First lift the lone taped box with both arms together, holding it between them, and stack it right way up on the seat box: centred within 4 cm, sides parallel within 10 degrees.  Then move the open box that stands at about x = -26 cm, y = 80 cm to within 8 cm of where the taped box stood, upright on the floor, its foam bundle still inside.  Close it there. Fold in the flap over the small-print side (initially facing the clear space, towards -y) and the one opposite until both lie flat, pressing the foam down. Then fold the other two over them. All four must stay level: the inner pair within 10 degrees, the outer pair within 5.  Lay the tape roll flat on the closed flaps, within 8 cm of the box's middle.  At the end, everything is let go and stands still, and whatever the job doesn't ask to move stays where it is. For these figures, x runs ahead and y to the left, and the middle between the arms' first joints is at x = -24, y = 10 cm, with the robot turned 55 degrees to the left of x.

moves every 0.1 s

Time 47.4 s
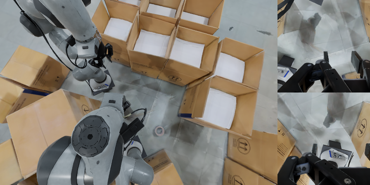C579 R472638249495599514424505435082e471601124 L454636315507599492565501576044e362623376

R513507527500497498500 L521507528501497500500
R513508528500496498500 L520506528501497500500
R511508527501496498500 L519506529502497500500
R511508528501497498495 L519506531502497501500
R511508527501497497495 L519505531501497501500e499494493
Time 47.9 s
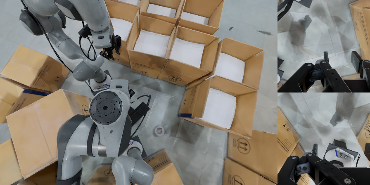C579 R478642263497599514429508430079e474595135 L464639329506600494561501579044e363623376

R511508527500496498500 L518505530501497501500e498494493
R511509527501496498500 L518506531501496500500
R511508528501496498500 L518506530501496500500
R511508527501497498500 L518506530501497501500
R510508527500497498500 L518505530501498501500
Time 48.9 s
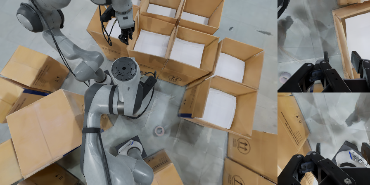C579 R488651291500599517441513420072e481590159 L482647360503600497550501586044e368616373

R511508528501497498500 L519506530501497501500
R510508527501496498500 L518506530501497500500
R510509526501496498500 L519506530501497501500
R510508527501496498500 L519506529
R511508528501496498500 L519507530501498501500
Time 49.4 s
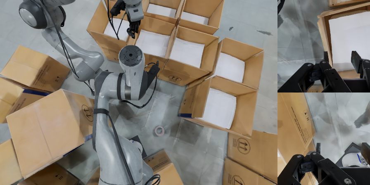C579 R493655305501598518447516417071e486590172 L491651375502600498546501589044e375611373

R511508528500497498500 L519507530501497500500e515489496
R511508528500497498494 L519507529501497500500e516488494
R510508528501496498494 L519506529501497500500
R510508527501496498494 L518507529500498501500
R510508526501496498500 L519508530500498501500
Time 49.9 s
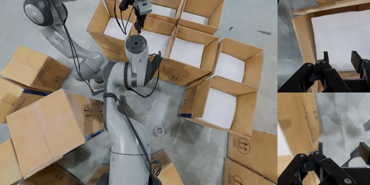C579 R498659318503598520454519413065e491593185 L501655390501600499541501591044e384606372

R510508528501496498500 L520508530501497500500
R510508528501496498500 L520507529501497500500
R510508527501497498500 L519507528
R510508527501497499500 L519508529500498501500
R510508528501496499500 L520508528
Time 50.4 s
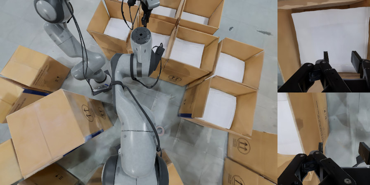C579 R504664332504598522460521411065e496598197 L511660405500600500536500593044e396604373

R510508528500496498500 L520508528500498500500
R510508528500496498494 L520508528500497500500e527498500
R509508527500496498494 L519509529e528500502
R511507527501496498494 L520509528500498500500
R511508527501497498500 L521509527500497500500
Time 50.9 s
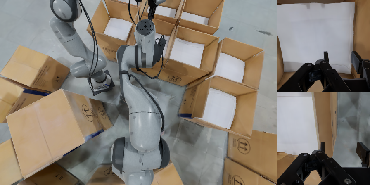C579 R509668346506597523468524408058e500607210 L521664419500600500532500595044e410605375

R510508527501497499500 L520510529500497500495
R510508527500496499500 L520510529500498500495
R510507525500496498500 L518509526499498501495
R508505522500497498500 L515507522
R506504517 L512505517
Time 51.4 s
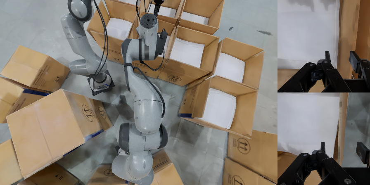C579 R513672358507597524474525407058e502617222 L530669431500600500528500596039e421612382

R504502509 L505502510
R502500503 L503503509500499500500
L504503510
L507504510
L506504508
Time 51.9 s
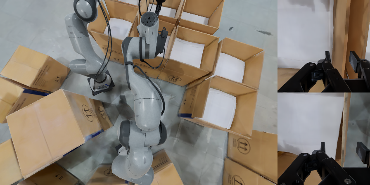C579 R513672360507597524474525407058e502620224 L533671435500600500528500596038e426615384

L503502507
L502502507500499500500
L503503507
L504503507
L502502505
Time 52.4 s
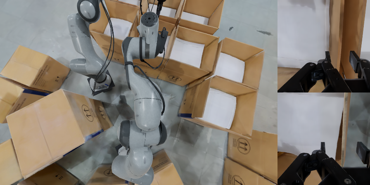C579 R514672360507597524474525407058e502620224 L535672438500600500527500596038e429618385

L500501503
L499501502
L499501501
L499501501
hold
L499501501
L499501502
L499501501
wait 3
R500503500 L499503500
R500506500 L499506499
R500513499 L500514498
R501518499 L501520497
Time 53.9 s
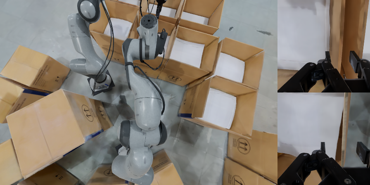C579 R514676360507597524474525407058e502620224 L535676438500600500527500596038e428618386

R501524498 L501526498
R501526498 L500527499
R500527498 L500526500
R500526498 L500526500
R500517495501500500460 L501518501501499500463
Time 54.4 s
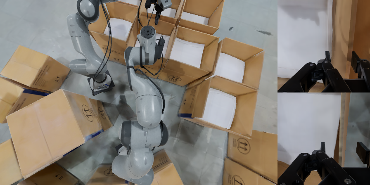C579 R513689360507597524474525407058e503620223 L535688437500600500527501596038e426620388

R500509493501500500460 L501510502501499500463
R499502489500500500460 L501502503500500500465
R497502489500500500460 L501501504500500500475
R497502490500500500464 L501501504500500500484
R498502490500500500474 L501501504500500500493
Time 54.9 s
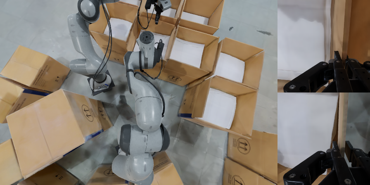C579 R513691356507597525475526407017e503616220 L535690439500600500526500596007e426621389

R498500493500500500483 L501500504500500500494
R499499496500500501490 L502499504500500500494
R500494501501500501492 L501496503500500500494
R501491501502500501493 L501492502
R501486502502500500493 L501487502
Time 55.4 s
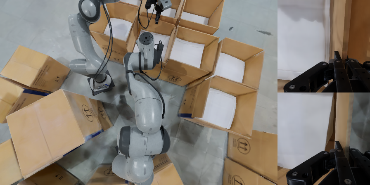C579 R512692353507597523475524406007e503614218 L535690439500600500527501596006e427622389

R501481502 L501483502
R501477502 L500479501
R501476501 L500478499
R501483501 L500484499
R501488501 L500490500
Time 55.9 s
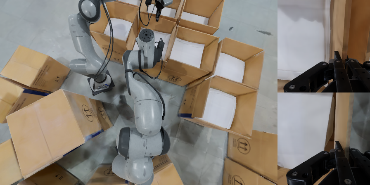C579 R512686353507597524475525406007e503613217 L535685440500600500527500596006e428621388

R502492501 L500494500
R502492502 L501494500
R502491502 L501493500
R501491502 L500495500
R501491502 L500497500
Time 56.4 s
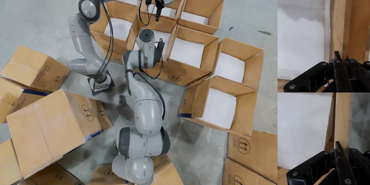C579 R512686353507597524475525406006e503613217 L535684440500600500526500596006e428620388

R501492501 L500497500
R501492501 L500497500
R500492499 L499497497
R499491496 L499497495
R497491489500501500494 L496499487
R496490483 L494500481
R494491475499500501494 L491501473
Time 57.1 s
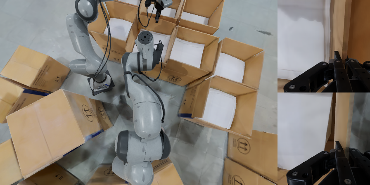C579 R510687347507597522475523406006e502609213 L534683434500600499527501596006e424617386

R493491472 L490500469
R491491469499500501494 L489500467
R491492470499500501494 L489500467
R491492470499500501494 L489500467
R492492469499500501494 L489500467
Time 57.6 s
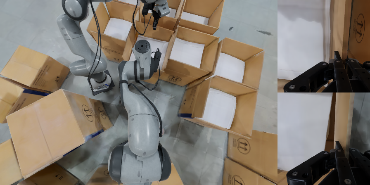C579 R505686331505598518475518405006e498601201 L529684416499600500527501596006e415609380

R492492469499500501494 L490499467
R492491469 L490499467
R491492470499500501494 L489499468
R491492470 L489499468e482494493
R492493470498500501494 L490499468e482496495
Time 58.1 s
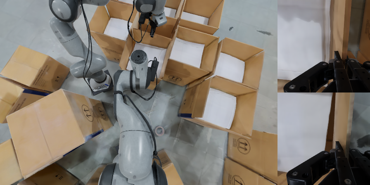C579 R500686315504599514474514404006e493594189 L523684399499600500527500596006e407604374

R492493469 L491499467
R492492469499500501494 L491499467
R491492469499500501494 L490499467
R491492470498500501494 L490498468
R492493470 L490498468
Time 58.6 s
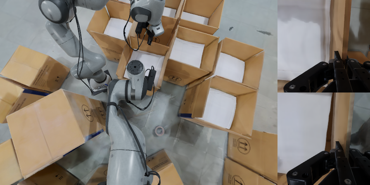C579 R495686299503600509474509404006e487591176 L518684381499600500527500596006e400603372

R492493469499500501494 L490497467
R491493469499500501494 L490497467
R491493470498500501494 L490498467
R491493470 L491498467
R491493469499500501494 L491497467
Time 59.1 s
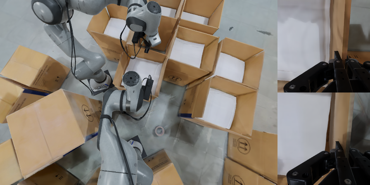C579 R491686282502600505474505403006e481590163 L513685364499600500527500596006e395603371

R491493469499500501494 L490497466
R491493470498500501494 L491497466e490499495
R492493470 L492497467e492498494
R497493468499500501494 L496497466
R500494467 L500497465
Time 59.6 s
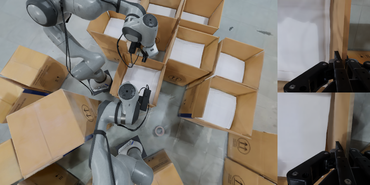C579 R487686265501600500474501403006e476592148 L509685346499600500527500596006e393602368

R507494468499500502494 L507498465
R511495469 L512498467
R516495471 L518497469
R518495472 L522497471
R521495474 L524497472
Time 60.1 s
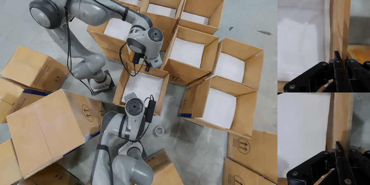C579 R495687249500600499474499403006e472596135 L516686329499600501527499596006e402597362

R522495475 L524497474
R513494486 L516496485
R510494489 L513497488e511495486
R510495489 L512497488e510495486
R513495485 L515498485
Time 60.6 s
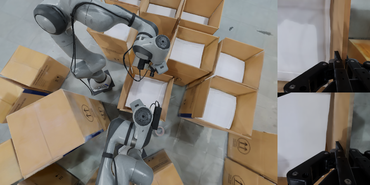C579 R502688241500600499474499403006e470599128 L523687321499600501527500596006e410594354

R507494491 L510497490
R504497496 L506499496
R503500498 L505502498
R504501497 L506502496
R503499499 L505503497
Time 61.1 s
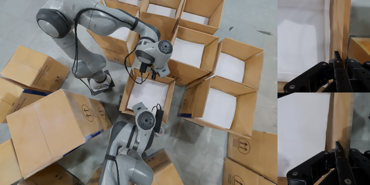C579 R505690237500600499474499403006e470600125 L526689318499600501527499596006e414593350

R501499501 L503502499
R500501502 L502503501
L502502500
R500498503 L502502500
R499499503 L501504501
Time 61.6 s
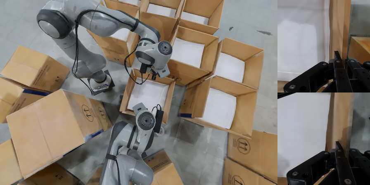C579 R505692237500600499474499403006e470600125 L526690317500600501527500596006e415593349

R499500503501500500540 L501504501500500500540
R498500503501500500540 L500504501500500500540
R498500503501500501540 L499504501500500500540
R498500500500500501538 L499503501499499500538
R499500500500500501529 L499503501499499500529
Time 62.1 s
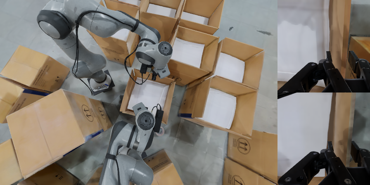C579 R505692238501600500474500403039e470600126 L527691317500600501527499596039e415593348

R499500500500500501520 L499503501499499500520
R499500500500500501511 L500502501500500500511
L500502501
L500502501
L500502501
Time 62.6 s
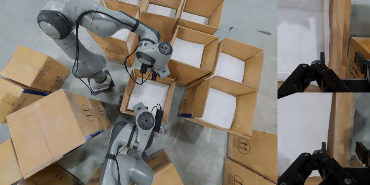C579 R505692238500600500474500403055e470600126 L527691317499600501527500596055e415593349

hold
hold
hold
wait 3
R500496500500500500494
R500491500500500500494
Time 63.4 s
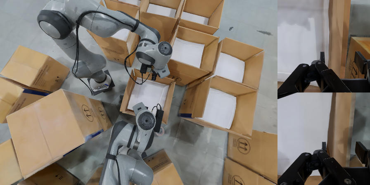C579 R505691238500600500474500403051e470601125 L527691318500600501527499596055e415593349

R500480499500500500477
R501471497500500499482
R499471488500500499473
R496477479500500500483
R495499477500500500491
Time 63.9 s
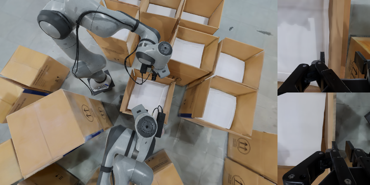C579 R504679233499600500474500403019e468604120 L527691318500600501527499596055e415593349

R495516480
R500528497502500499500
R505525513504501498500
R507516526506501498500 L500495500499500500494
R508511531507500498500 L500490500499500500494
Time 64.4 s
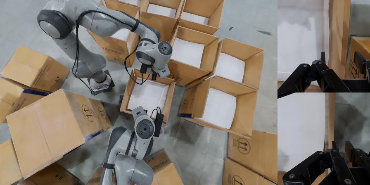C579 R505689237501600506474506404019e468604119 L527691318500600500527500596051e415593349

R509509532509500497500 L500477501500500500476
R509512530509500497500 L499468501501500500481
R509516529510501497500 L502470511501500500474
R509518528510501497500 L505479522500500501483
R508523525509500497500 L506503523500500501493
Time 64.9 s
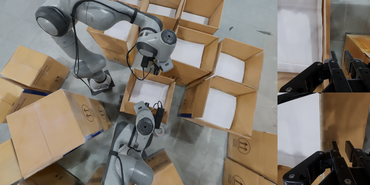C579 R509696252506597522474523406019e472599128 L528679324500600500526500597020e413593352

R506526522508500497500 L504519515
R504530516505500498500 L499527494498500501500
R503532511504500499500 L497522480495500501500
R502532506 L493513471493501502500
R501534503 L492510470492500502500
